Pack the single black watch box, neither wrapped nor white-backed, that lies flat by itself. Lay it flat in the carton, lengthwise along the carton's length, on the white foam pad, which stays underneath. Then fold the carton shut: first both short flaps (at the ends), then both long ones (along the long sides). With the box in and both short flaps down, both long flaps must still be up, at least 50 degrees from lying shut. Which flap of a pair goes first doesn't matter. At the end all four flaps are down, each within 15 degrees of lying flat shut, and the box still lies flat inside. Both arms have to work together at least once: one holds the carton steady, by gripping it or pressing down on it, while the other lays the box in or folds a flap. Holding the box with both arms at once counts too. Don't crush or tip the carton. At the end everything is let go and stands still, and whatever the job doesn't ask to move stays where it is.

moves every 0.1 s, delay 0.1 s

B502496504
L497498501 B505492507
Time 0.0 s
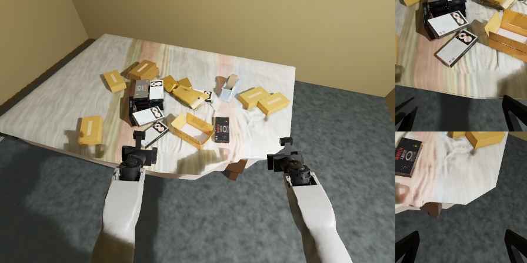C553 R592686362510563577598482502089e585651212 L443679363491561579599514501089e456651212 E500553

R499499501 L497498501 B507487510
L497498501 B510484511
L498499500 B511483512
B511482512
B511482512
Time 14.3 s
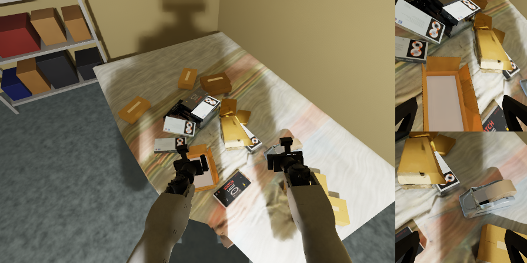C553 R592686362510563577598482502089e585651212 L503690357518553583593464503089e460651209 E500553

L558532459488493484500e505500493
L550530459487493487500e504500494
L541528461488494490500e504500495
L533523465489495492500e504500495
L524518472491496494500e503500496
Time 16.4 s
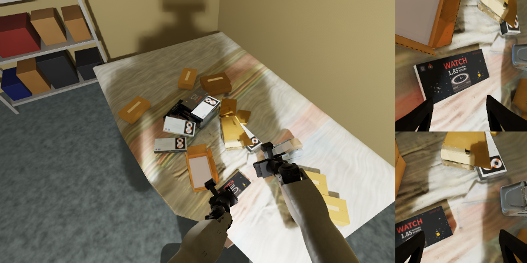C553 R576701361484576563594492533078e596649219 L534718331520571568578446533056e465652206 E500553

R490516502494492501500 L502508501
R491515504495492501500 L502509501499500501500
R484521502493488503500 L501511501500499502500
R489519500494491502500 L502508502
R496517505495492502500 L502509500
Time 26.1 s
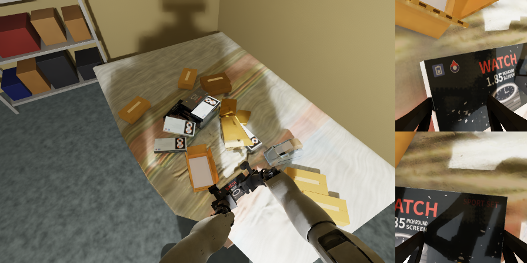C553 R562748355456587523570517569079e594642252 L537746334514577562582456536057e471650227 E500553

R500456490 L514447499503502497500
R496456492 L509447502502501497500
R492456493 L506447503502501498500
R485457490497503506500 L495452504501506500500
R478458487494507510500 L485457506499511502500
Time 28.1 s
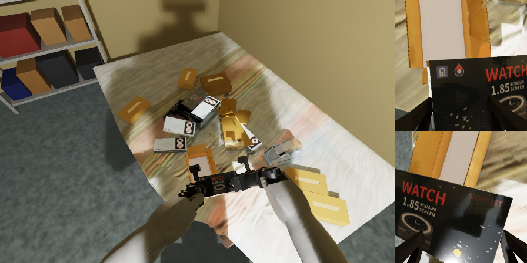C553 R543716343444579526579540547079e593649225 L510715337520583553595470512057e435646224 E500553

R485492499500500505500 L504500497e501501496
R488492500500500504500 L507499496500502498500e504502496
R490492501500499504500 L510500495500501497500
R491492502500499503500 L512501492499501497500
R491492502500499503500 L511500493499501497500
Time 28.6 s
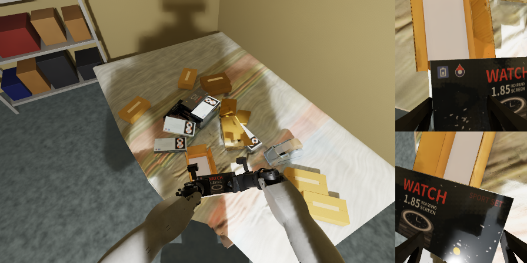C553 R541716342443578526578542546079e591650224 L508715338519583552595471510057e434646224 E500553

R491492502500499503500 L511500494499501497500
R491493501500499503500 L510499496499501497500
R491494501 L510499497
R491494501 L509498497
R491494500 L509498498
R491495500 L508498498
R492495500 L508498498
R491495500 L508498498
R491495499 L508498498
R491495499 L508498498
R491495499 L508498498
R491495500 L508498498
R491495500 L509498498
R492495500 L508498498 B501504494
R492495499 L508498498 B502509489
R491495499 L508498498 B503513483
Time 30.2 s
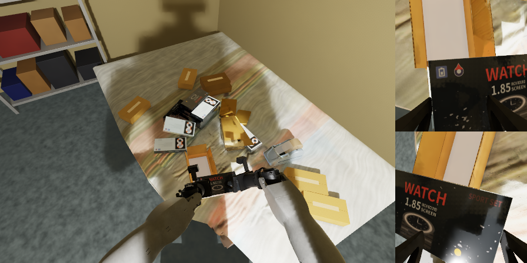C553 R541716342443578526578542545079e591649224 L508716337520583552595471510057e434646224 E500553

R491495500 L509498498 B503517481
R491495500 L508498498 B503519480
R491495499 L508498498 B503520481
R491495499 L508498498 B503520481
R491495500 L508498498 B503520481
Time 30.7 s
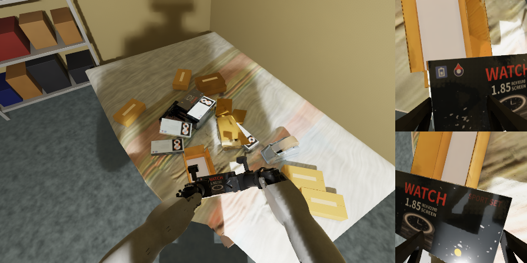C553 R541716342443578526578542545079e592649224 L508716337520583552595471510057e434646223 E500553

R491495500 L508498498 B503520481
R491495500 L508498498 B503519481
R491496499 L508498498 B503519481
R491495499 L508498498 B503519481
R491495499 L508498498 B503520481
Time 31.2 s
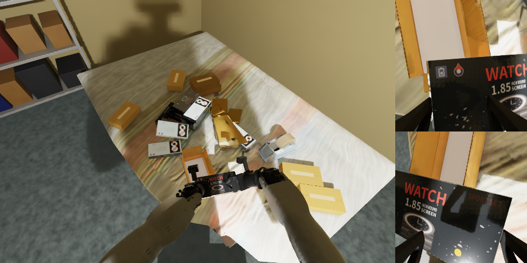C553 R541716342443578526578542545079e592649224 L508716337520583552595471510057e434646223 E500553

R491495499 L508498498 B503520480
R491495500 L508498498 B503520480
R491495500 L508498498 B503520480
R491495500 L508498498 B503520481
R491496499 L508498498 B503519481
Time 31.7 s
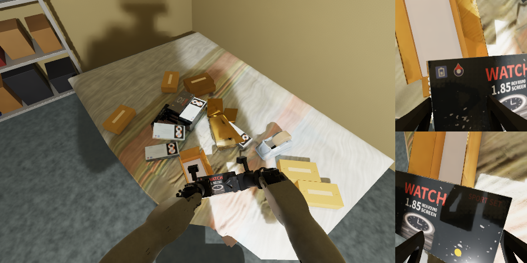C553 R541715342443578526578542545079e592649224 L508716337520583552595471510057e434646223 E500553

R491496499 L508498498 B503519481
R491496499 L508498498 B503519481
R492495499 L508498498 B503520481
R491495499 L508498498 B503520480
R491495500 L508498498 B503520480
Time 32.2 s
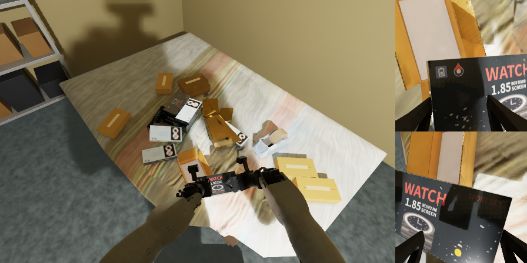C553 R541715343443578526578542545079e592649224 L508716337520583552595471510057e434646223 E500553

R491495500 L508498498 B503520480
R491495499 L508498498 B503519481
R491496499 L508498498 B503519481
R491495499 L508498498 B503519481
R491495500 L508498498 B503520481
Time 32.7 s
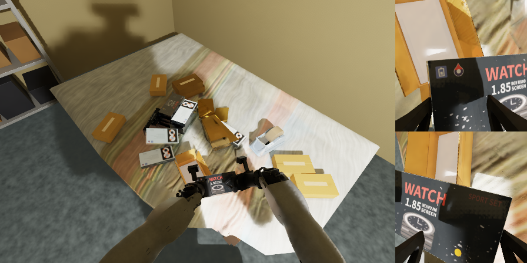C553 R541715343443578526578542545079e592649224 L508716337520583552595471510057e434646223 E500553

R491495500 L508498498 B503520481
R491495500 L508498498 B503520481
R492495499 L508498498 B503520481
R491495499 L508498498 B503520481
R491495500 L508498498 B503519480
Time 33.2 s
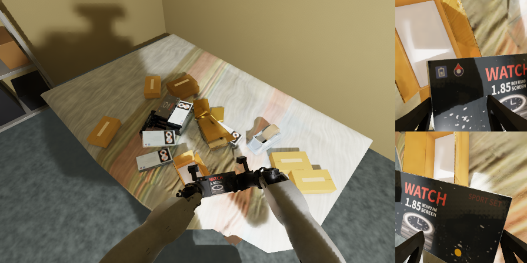C553 R541715343443578526578542545079e592649224 L508716337520583552595471510057e434646223 E500553

R491495500 L508498498 B503519480
R491495500 L508498498 B503519481
R491496499 L508498498 B503519481
R491496499 L508498498 B502520481
R491495499 L508498498 B502520481
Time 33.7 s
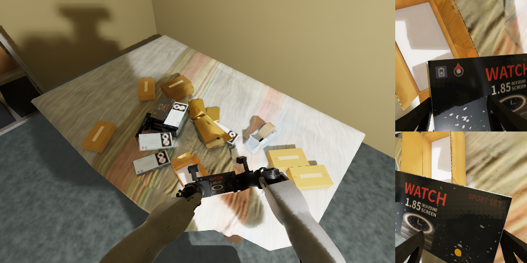C553 R541715343443578526578542545079e592649224 L508716337520583552595471510057e434646223 E500553

R491495499 L508498498 B502520480
R491495500 L508498498 B503520480
R491495500 L508498498 B503520480
R491495500 L508498498 B503519481
R492496499 L508498498 B503519481
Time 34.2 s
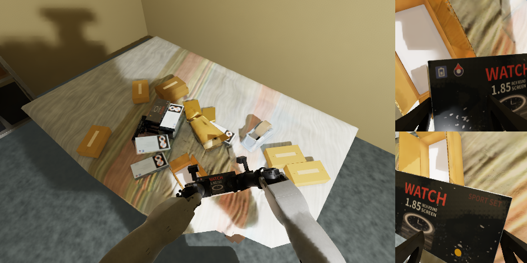C553 R541715343443578526578542546079e592649224 L508716337520583552595471510057e434646223 E500553

R491496499 L508498498 B502519481
R491496499 L508498498 B502519481
R491495499 L508498498 B502520481
R491496499 L508498498 B502520481
R491496499 L508498498 B503520481
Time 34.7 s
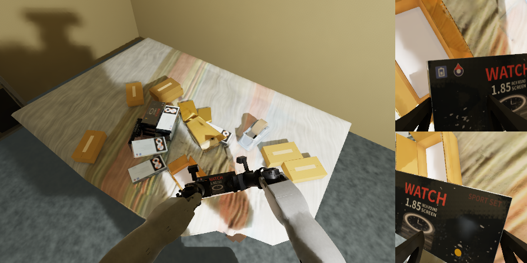C553 R541715343443578526578542546079e592649224 L508716337520583552595471510057e434646223 E500553

R491495500 L508498498 B503520481
R491495499 L508498498 B503519481
R491495499 L508498498 B503519480
R491495499 L508498498 B502519480
R491495500 L508498498 B502519480
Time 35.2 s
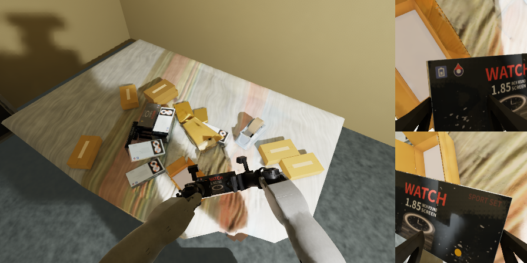C553 R541715343443578526578542546079e592649224 L508716337520583552595471510057e434646223 E500553

R491495500 L508498498 B502520481
R491495500 L508498498 B502520481
R491495499 L508498498 B502520481
R492496499 L508498498 B503520481
R492495500 L508498498 B503519481
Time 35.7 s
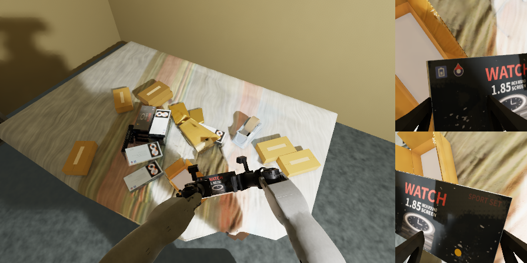C553 R541715343443578526578542546079e592649224 L508716337520583552595471510057e434646223 E500553

R491495500 L508498498 B503519481
R491496499 L508498498 B502519481
R491496499 L508498498 B502519481
R492496499 L508498498 B502519480
R491495499 L508498498 B502519480
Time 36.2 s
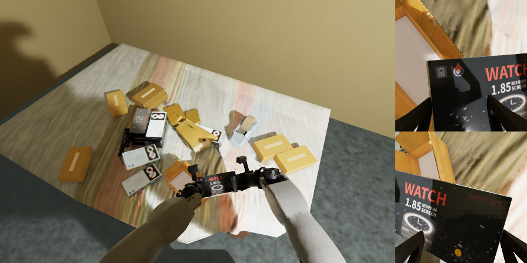C553 R541715343443578526578542546079e592649224 L508716337520583552595471510057e434646223 E500553

R491495499 L508498498 B503519480
R491495500 L508498498 B503520481
R491495500 L508498498 B503520481
R491495500 L508498498 B503520481
R491496499 L508498498 B503519481
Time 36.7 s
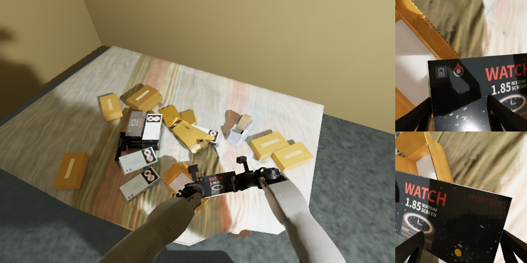C553 R541715343443578526578542546079e592649224 L508716337520583552595471510057e434646223 E500553

R491496499 L508498498 B503519481
R492496499 L508498498 B503519480
R491495499 L508498498 B503519481
R491495500 L508498498 B504519481
R491495500 L508498498 B504519481
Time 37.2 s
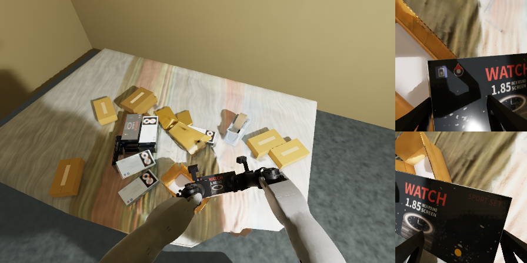C553 R541715343443578526578542546079e592649224 L508716337520583552595471510057e434646223 E500553

R491495500 L508498498 B504519481
R491496499 L508498498 B504519480
R491496499 L508498498 B504519480
R491496499 L508498498 B505519480
R491496499 L508498498 B505519481
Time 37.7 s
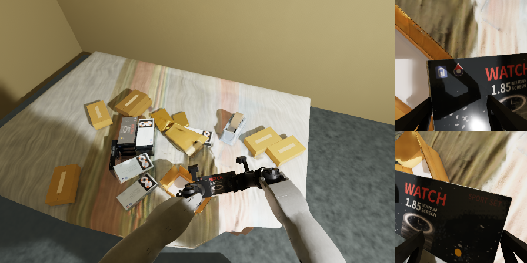C553 R541715343443578526578542546079e592649224 L508716337520583552595471510057e434646223 E500553

R491496499 L508498498 B505519481
R492496499 L508498498 B504519481
R491495499 L508498498 B504519481
R491495499 L508498498 B504519481
R491495500 L508498498 B504519481
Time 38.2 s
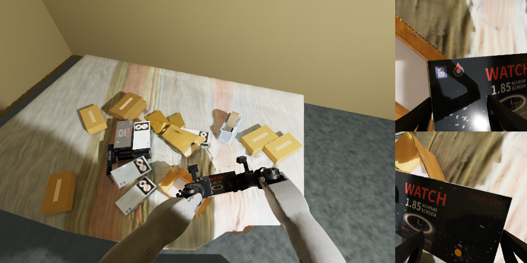C553 R541715343443578526578542546079e592649224 L508716337520583552595471510057e434646223 E500553

R492495500 L508498498 B505520481
R491495500 L508498498 B505520480
R491496499 L508498498 B505520480
R492496499 L508498498 B504519480
R492496499 L508498498 B504519481
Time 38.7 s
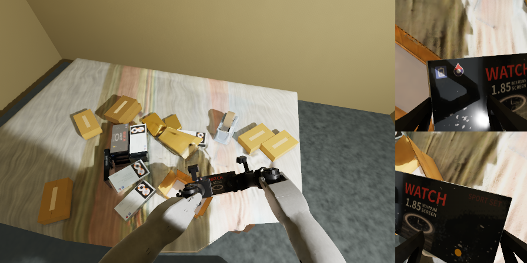C553 R541715343443578526578542546079e592649224 L508716337520583552595471510057e434646223 E500553

R491496499 L508498498 B504519481
R491495500 L508498498 B504519481
R491495500 L508498498 B504519481
R492496499 L508498498 B504519481
R491496499 L508498498 B504519481
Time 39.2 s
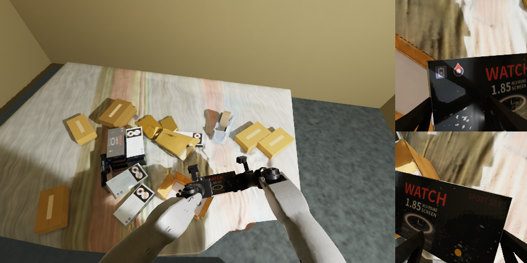C553 R541715343443578526578542546079e592649224 L508716337520583552595471510057e434646223 E500553

R491496499 L508498498 B504520480
R491495500 L508498498 B505520480
R492496499 L508498498 B505520480
R491496499 L508498498 B504515486
R491496499 L508498498 B502510492
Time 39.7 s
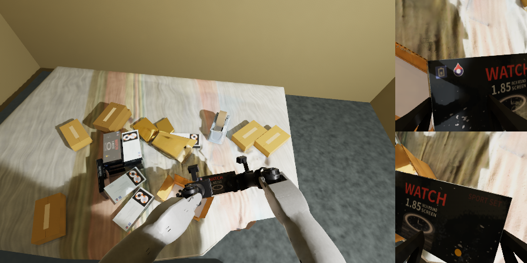C553 R541715343443578526578542546079e592649225 L508716337520583552595471510057e435646223 E500553

R491495500 L508498498 B501505497
R491495500 L508498498
R491496499 L508498498
R491496499 L508498498
R484496497500504503500 L502500498500506498500
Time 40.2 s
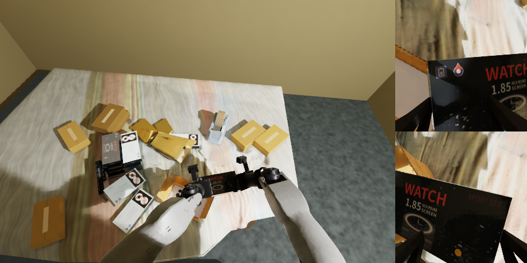C553 R541715343443578526578542546079e591650224 L508716337520583552595471510057e434646223 E500553

R478496495500509502500 L496502498500510498500
R468497489500510503500 L485504499500511500500
R461500483499508504500 L476505502500509501500
R463499485499508504500 L479505502500509500500
R467497488499508504500 L483505500500510499500
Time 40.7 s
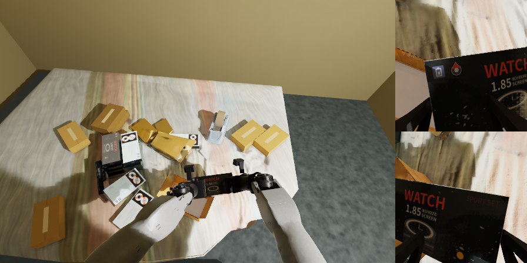C553 R535716341449578535585540534079e579651216 L503718337527583548595470497057e426643226 E500553

R461496487500511503500e461499478 L478505499500512500500
R454496485500513503500e455497474 L472506499499515500500
R457495486500510504500 L474505500499511500500
R459494488500507505500 L478502501500508500500
R477495496500504504500e493499494 L495498499500505499500e491494503
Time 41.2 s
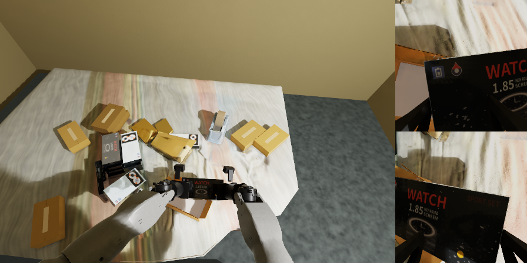C553 R522717334457579544590540516079e562651205 L490721337535584542594472479057e414636230 E500553

R488494501500501503500e511501501 L505499496499503498500e497498501
R485494499501502502500 L503498496499505497500
R489495501501503501500e503500499 L506498495500505497500e495496502
R483494500501501503500e507501501 L500499497e496497501
R486495499500498504500e515502503 L504500496e499500499
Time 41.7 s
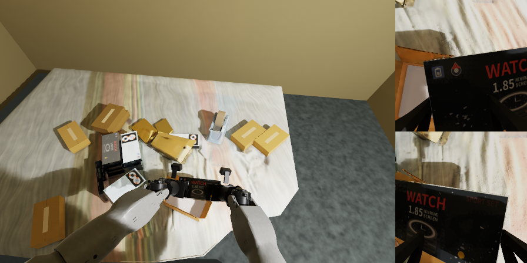C553 R518716333460579547591540510079e561650203 L486721338536584540593473474057e410634231 E500553

R488496499501503501500 L505498495499505497500
R489496500501503501500e502500500 L505498495499505497500e496497502
R485494500501501503500e508501502 L502499497499503498500e497498501
R479494497500502503500 L497499497499504498500
R488495501501503501500e503500501 L504499494499505497500e495496502
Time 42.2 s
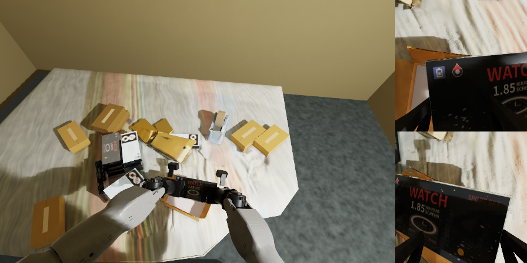C553 R515717331461579548591541507079e565651202 L483721338538584539591473470057e408632232 E500553

R486493501e509501503 L503500496499502498500e497497501
R488493501501498504500e517502506 L505500496e499499500
R489493502501502501500 L505499494499505497500
R489493503501503501500e502500503 L505499494499505497500e496496502
R484492501e507501505 L501499496e497497501
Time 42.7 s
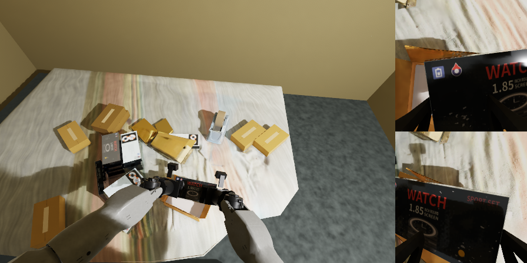C553 R513717330465579550592540502079e568651202 L481721337540584537590472466057e406631233 E500553

R479492499501502503500 L497499497499504499500
R488493503502503501500e503500504 L504499494499505497500e496496502
R488493503e508501506 L504500495499503498500e498498501
R482492500501502503500 L499500496499504498500
R490493504e503500505 L505498494499504497500e497497502
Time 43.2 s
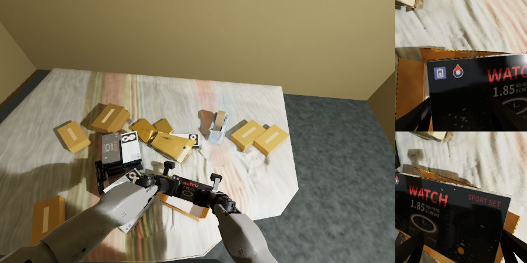C553 R508717328465579551591541499079e569651202 L477721339540585536589474462057e404629235 E500553

R489492503e508501508 L504500494e498498500
R485493501501501502500 L501500495499503498500
R491493504e504500506 L506499494499504497500e498498502
R487493503501502501500 L503500495499504498500
R488492503e505500507 L503500495499502498500e498498501
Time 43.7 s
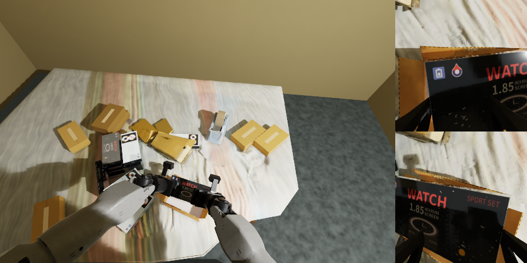C553 R506717327469579553591540493079e571651203 L475721339542584533587473458057e402627236 E500553

R488493504502502502500 L504500494499503498500
R490493504e505500507 L505499494499503498500e498498501
R489494503501501501500 L504500494499503497500
R491494503e505500508 L505500494499502497500e498498500
R491493504501501501500 L505500494499503498500
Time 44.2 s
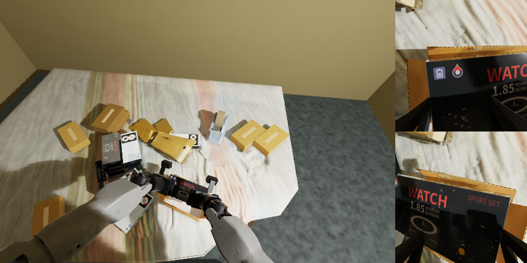C553 R503716326471579554591540490079e572651204 L473720339543584532585474455057e401625237 E500553

R492493505e506500508 L506500494499503498500e499499501
R491493504502501502500 L505499494499503497500
R492493505e506500509 L506500494499502497500e499499500
R491493505501501501500 L505500494499502498500
R490493504501502501500 L504500494499503498500
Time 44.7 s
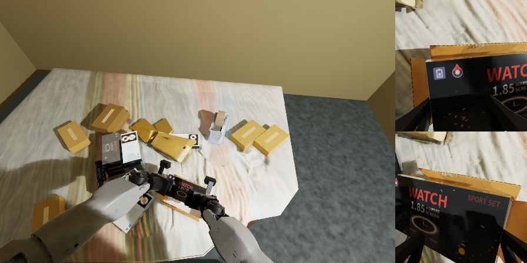C553 R501716325472579555591540488079e574651206 L471720339543584531584474453057e400624238 E500553

R491492505e500500507 L505499494499503497500e499498501
R489492504 L504500494499503498500
R492493505 L506501493498502498500
R497493507 L509500493498501497500
R497493507 L510500493498501497500
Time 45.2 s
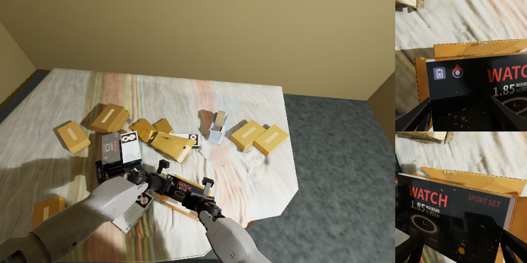C553 R499716324473579555590541486079e574652207 L470720340544585531583475451057e399623239 E500553

R497493507 L510500493499501497500
R497493507 L510500493499501497500
R497493507 L510500493499501497500
R497493507 L510500492498501497500
R497493506 L510500492498501497500
R497493507 L510500493498501497500
R497493507 L510500493498501497500
R497493507 L510500493499501497500
R497493507 L510501492499501497500
R497493507 L510500493499501497500
R497493507 L510501492498501497500
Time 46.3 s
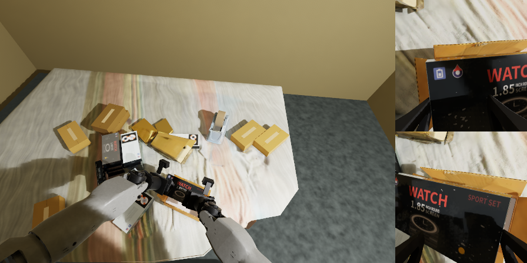C553 R499716325473579555590541486079e574652207 L470720340544584531583475451057e399623239 E500553

R496493507 L510501492498501498500
R499496506500500501500 L512503491497500498500
R502500506499499501500 L515506491496500498500
R504507505496499502500 L518513491493500499500
R505513505493499503500 L519518491491500500500
R503507506496499502500 L517512494494500499500
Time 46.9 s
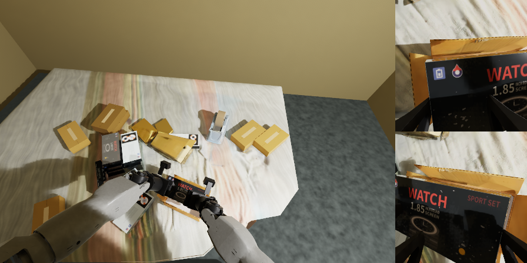C553 R501719324472581551590541484079e574652208 L471724338543587526584473453057e401625240 E500553

R499504508497500502500 L514509497495500499500
R494504507497500503500 L509510497494501500500
R494506506496500503500 L509511497494501500500
R495501506498499502500 L510506497496501499500
R495499506498499503500 L510505496496500498500e503498510
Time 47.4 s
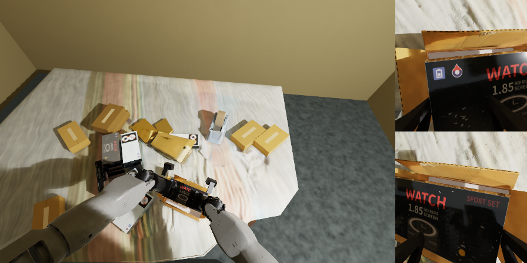C553 R502725325471585544589540481079e573652211 L473729338540590519585471455057e406627244 E500553

R494500506498500503500 L510506496496501498500e503497511
R494501506498500503500 L509505497496501499500
R492499507498500503500 L508504500496500499500
R494500507498500503500 L510506498496500499500
R495499506 L511505496497500499500
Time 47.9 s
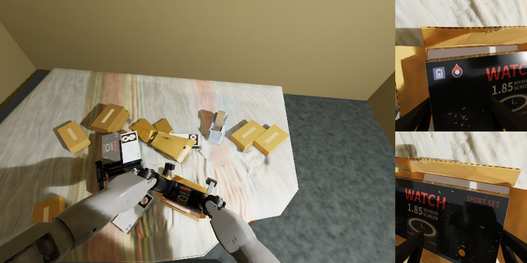C553 R502729325470587540589541478079e571652213 L472732338539591514585470457057e407626248 E500553

R495497505 L510502495e501498506
R494494505 L509500496e499497505
R493493506 L508498498499501497500
R493492506 L508497497499500497500
R493492506 L508498497
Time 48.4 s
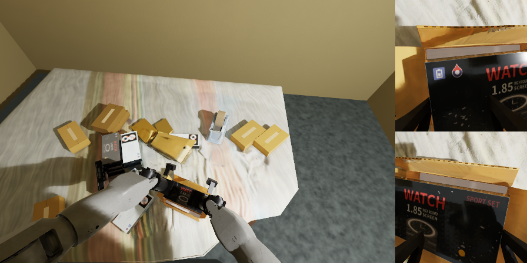C553 R503730325470587539589540478079e571652214 L473734338538592513585470457057e408626250 E500553

R493492505 L508499496
R493492505 L508499496
R493492506 L508499496
R493493505 L508499496
R493493505 L508499496
R493492506 L508499496
R493492505 L508499496
R493492506 L508499496
R489499508501501502500 L505499499499502497500
R486505510501503502500 L502498503499504498500
R485509510501502502500 L502502504499503498500
R487510509 L503505503
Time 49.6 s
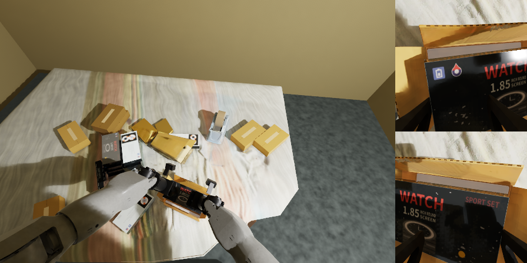C553 R502733325471588539588540476079e569652215 L472734338539591511584470455057e408625251 E500553

R492509507 L508507498
R497509506 L512508494e504500505
R502503503 L516506492e504500505
R504498502 L518503493
R503494503 L518504496
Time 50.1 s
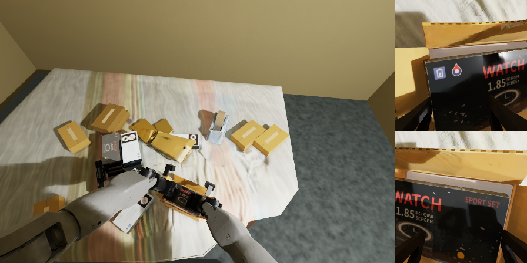C553 R501740325471588538588540475079e568651217 L472737339539592511584470455057e410625254 E500553

R502495503e509500501 L517509495
R498495504e507500504 L513513494
R496494506 L509515494
R495493509 L508513495
R494493509 L507510495
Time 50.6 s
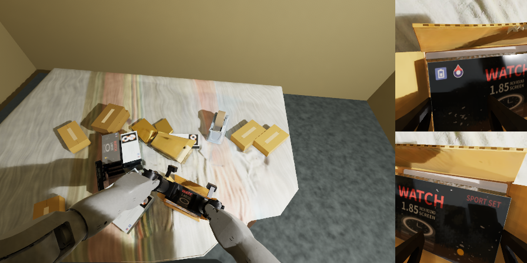C553 R503741324470587538588540476079e571652217 L474742339539591512584470455057e413626255 E500553

R495493507 L505504498
R498494505 L503501500
R501495503 L501501500
R504496502 L499500501
R506498501 L498500501
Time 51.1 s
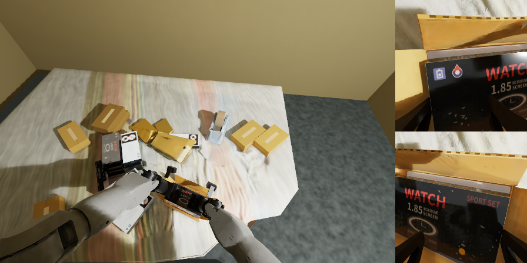C553 R503740325469587539588542476079e571652217 L473743339541591511583468455057e414627256 E500553

R508499500 L496500502
R508499500 L496500503e498496505
R508499500 L494500503e497495505
R507499501 L494499503
R506498503 L493498505
